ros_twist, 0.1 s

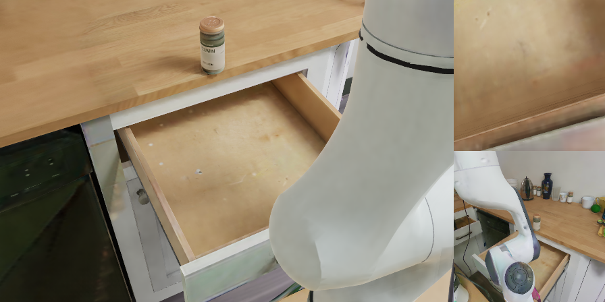R 170 -204 -123, 16 32 -94, -29 -89 -35, 0. Camera -171 270 595, 61 -30 -73, -45 -89 0

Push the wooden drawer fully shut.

twist: {linear: {x: 0.133, y: 0.001, z: -0.019}, angular: {x: -0.04, y: -0.31, z: -0.04}}
gripper: {position: 0.000}
